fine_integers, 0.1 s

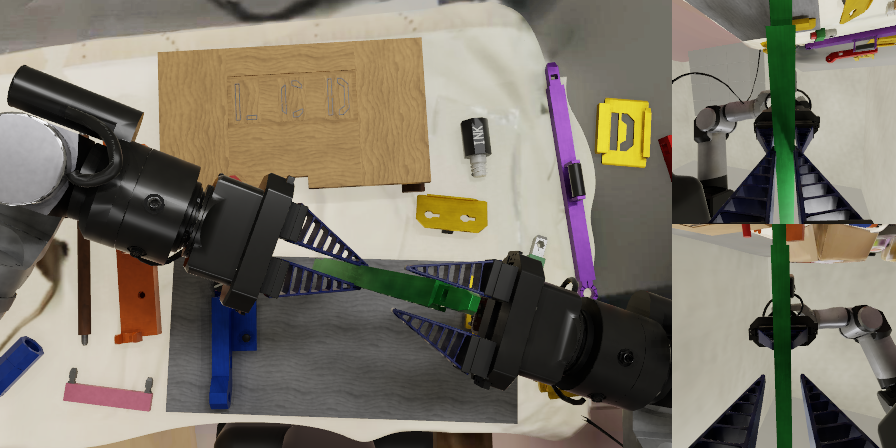R 295 -77 217, 31 95 5, -95 31 0, 37. L 311 -28 202, -30 -90 -31, 95 -31 0, 19. Camera 304 1 749, 10 -3 -100, 0 -100 3
29504,-7665,21679,-9423,12975,9944,3740,31098,-2840,20186,17027,12341,-12373,1907

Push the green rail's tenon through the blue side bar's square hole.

29876,-6622,21921,-9425,12974,9932,3699,31099,-2837,20181,17018,12340,-12355,0
